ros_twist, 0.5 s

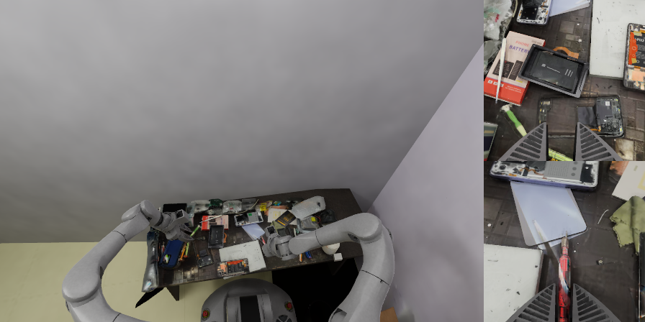R 491 -108 22, 41 11 -91, 26 -96 0, 14. L 523 271 137, 11 -41 -91, -97 -26 0, 29. Camera -53 56 1289, 67 -5 -74, -7 -100 0

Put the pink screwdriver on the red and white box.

right_twist: {linear: {x: 0.051, y: 0.054, z: 0.090}, angular: {x: -0.04, y: -0.06, z: 0.40}}
right_gripper: {position: 0.008}
left_twist: {linear: {x: 0.000, y: 0.000, z: 0.000}, angular: {x: 0.00, y: 0.00, z: 0.00}}
left_gripper: {position: 0.030}
